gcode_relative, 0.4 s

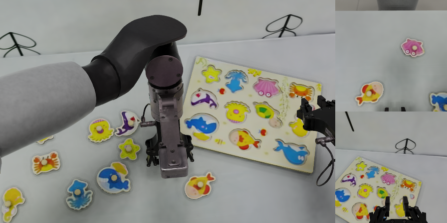R 462 -250 159, 80 15 -58, 18 -98 0, 25. L 381 16 53, -40 -5 -91, -12 99 0, 24. Camera 115 21 847, 44 0 -90, 0 -100 0

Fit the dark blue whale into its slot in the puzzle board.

T1 G91 G1 X-0.3 Y-0.6 Z0.7 A-0.1 B0.0 C0.1 S23.6
T2 G91 G1 X0.3 Y44.0 Z-0.7 A0.3 B-4.5 C-15.9 S23.6
